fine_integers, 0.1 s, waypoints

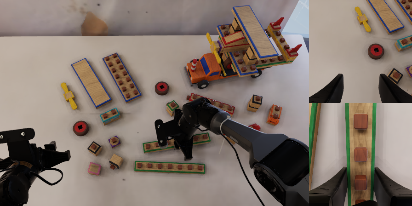R 311 -26 23, -3 17 -98, 99 16 0, 31. L 240 336 190, 68 8 -73, 12 -99 0, 44. Camera 10 47 845, 48 0 -88, -1 -100 0
31105,-2566,2271,-19411,-22898,-1676,3118,23952,33562,18955,-28812,-1724,-11347,4437

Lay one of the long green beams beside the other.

30912,-2579,1070,-19390,-22949,-1683,64,23932,33547,18912,-28755,-1715,-11363,4512
